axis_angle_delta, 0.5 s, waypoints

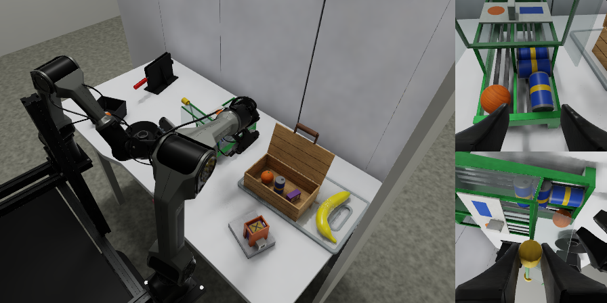R 359 -76 191, 23 60 -76, -96 3 -27, 21. L 276 -3 97, 84 -13 -53, -13 -99 4, 54. Camera -122 -603 836, 48 49 -73, 72 -70 0

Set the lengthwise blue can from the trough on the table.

right position: 0.0 0.0 0.0; gripper: 1.8
left position: 0.5 -1.5 -0.5; rotation: 0.22 -0.41 0.89 5.1; gripper: 5.4
